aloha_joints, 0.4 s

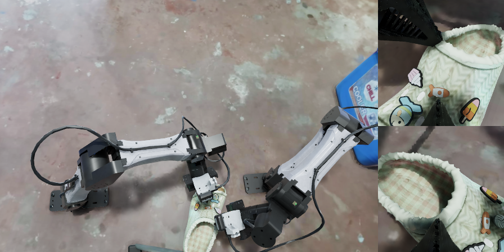R joints 134 49 26 -24 26 23, -120 -118 106, -10 74 -66, 99 16 3, 0. L joints -77 124 95 -58 57 87, -44 -88 101, -81 -20 -55, -24 97 -1, 0. Camera -81 5 883, 35 -7 -93, -9 -100 4
[-1.346, 2.164, 1.661, -1.019, 0.988, 1.519, 0.00, 2.340, 0.861, 0.462, -0.421, 0.452, 0.408, 0.00]

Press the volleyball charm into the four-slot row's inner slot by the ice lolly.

[-1.351, 2.183, 1.619, -0.952, 0.980, 1.510, 0.00, 2.341, 0.872, 0.460, -0.435, 0.451, 0.409, 0.00]
